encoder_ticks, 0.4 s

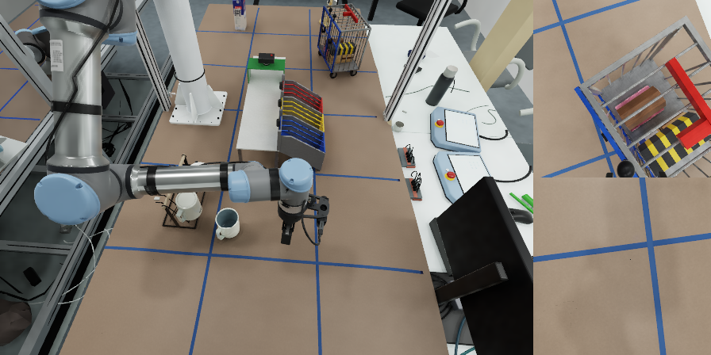R joints 85 -93 98 -89 136 16, 478 -762 199, 0 4 -100, -13 -99 -4, 88. L joints -76 -128 -93 -66 -131 -93, 678 459 358, 4 4 -100, 94 -34 3, 42. Camera 436 -1135 1007, -4 57 -82, 100 7 0
3012,984,3163,1039,3598,2226,88,1180,590,992,1298,560,995,42

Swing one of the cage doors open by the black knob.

3012,984,3163,1039,3598,2226,88,1169,586,1002,1328,521,962,42
